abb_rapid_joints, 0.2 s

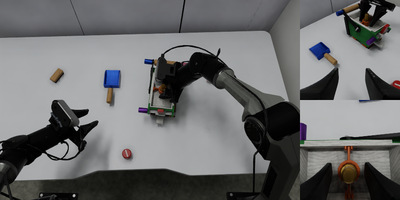R joints 23 117 -84 30 48 -78, 380 -43 93, 5 50 -86, 99 -13 -2, 48. L joints 11 71 -20 91 -44 -49, 256 192 150, 55 -64 -53, -76 -65 1, 43. Camera 9 2 853, 40 0 -92, -1 -100 -1
T_ROB_R: MoveAbsJ [22.7,117.2,-83.5,29.8,48.2,-78.0], vmax, fine, tool0;
T_ROB_R: g_MoveTo 48.1;
T_ROB_L: MoveAbsJ [11.2,70.9,-19.5,91.4,-44.1,-48.8], vmax, fine, tool0;
T_ROB_L: g_MoveTo 42.8;

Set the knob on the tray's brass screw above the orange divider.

T_ROB_R: MoveAbsJ [22.0,116.2,-83.6,29.4,49.5,-77.9], vmax, fine, tool0;
T_ROB_R: g_MoveTo 48.6;
T_ROB_L: g_MoveTo 42.9;
